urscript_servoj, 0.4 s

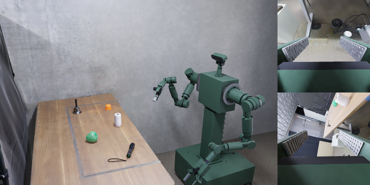R joints 140 -113 78 101 23 -74 -120, 639 -65 175, 66 74 -10, 13 -25 -96, 85. L joints -78 -90 106 -100 19 45 -21, 594 414 -369, 71 0 -70, -2 -100 -1, 85. Torso joints 0. Base. Camera 1496 1647 906, -36 -87 -34, -92 38 0
servoj([2.4370, -1.9734, 1.3573, 1.7612, 0.4025, -1.2892, -2.0933]) # right
rq_move(0) # right
servoj([-1.3562, -1.5662, 1.8487, -1.7480, 0.3255, 0.7886, -0.3667]) # left
rq_move(0) # left
set_torso([0.000])
set_base([0.000, 0.000, 0.0000])

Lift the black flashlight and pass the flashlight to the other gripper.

servoj([-1.4705, -1.6059, 1.8570, -1.6846, 0.3387, 0.9102, -0.4375]) # left
set_base([0.000, 0.000, 0.0004])
